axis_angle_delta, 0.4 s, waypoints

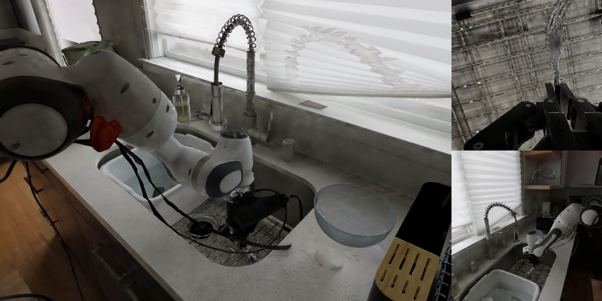R 603 -196 -131, -4 -12 -99, -96 28 1, 7. Camera 138 -559 549, 63 57 -52, 66 -75 -2

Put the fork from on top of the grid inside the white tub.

position: -5.3 11.0 11.8; rotation: 0.54 -0.84 0.09 11.7; gripper: 0.0
